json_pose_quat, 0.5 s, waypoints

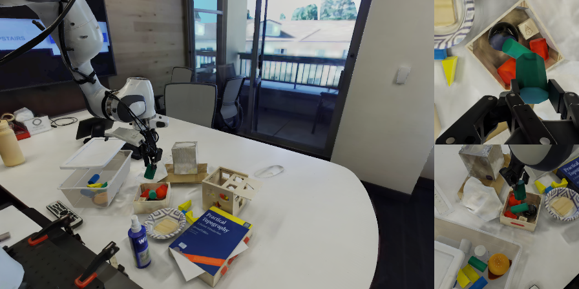R 556 101 179, 2 1 -100, 7 100 1, 38. Camera -8 -539 658, 78 45 -43, 50 -86 0
{"arm": {"position": [0.556, 0.101, 0.179], "rotation": [0.008, 0.037, 0.999, 0.006], "gripper": 0.038}}

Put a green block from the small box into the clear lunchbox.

{"arm": {"position": [0.440, 0.289, 0.185], "rotation": [0.001, 0.105, 0.994, -0.001], "gripper": 0.000}}
